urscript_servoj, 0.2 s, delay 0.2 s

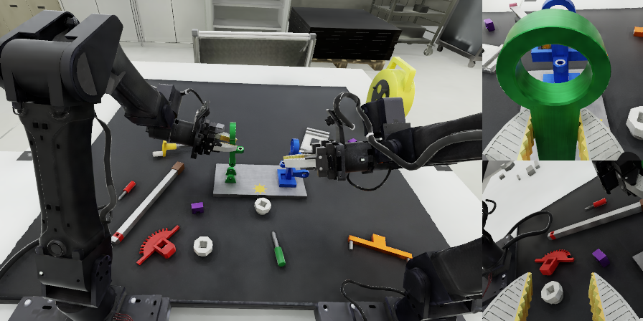R joints 10 77 30 0 -75 -15, 227 -63 195, 4 98 -20, 86 -13 -49, 31. L joints -4 114 60 -7 73 62, 356 59 134, 2 -97 -25, -100 -2 -3, 22. Camera -155 38 522, 76 -1 -65, 2 -100 4
servoj([0.1671, 1.3409, 0.5227, 0.0024, -1.3030, -0.2620]) # right
rq_move(164) # right
servoj([-0.0724, 1.9964, 1.0475, -0.1290, 1.2790, 1.0884]) # left
rq_move(192) # left

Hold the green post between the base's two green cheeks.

rq_move(166) # right
servoj([-0.0627, 2.0367, 1.0429, -0.1424, 1.2658, 1.1117]) # left
rq_move(255) # left
